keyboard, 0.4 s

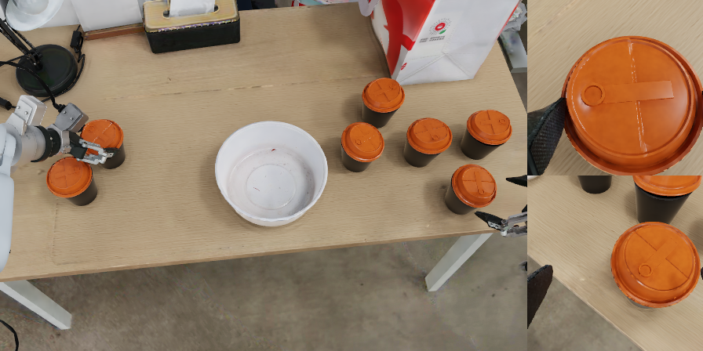R 428 862 390, -53 64 55, 72 0 69, 97. L -345 931 555, 39 77 51, 79 0 -61, 86. Camera 1004, 0 89 45, 100 0 0

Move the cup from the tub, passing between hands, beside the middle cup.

R> d21 f5 s3 e3 L> a1 r1 w1 x41
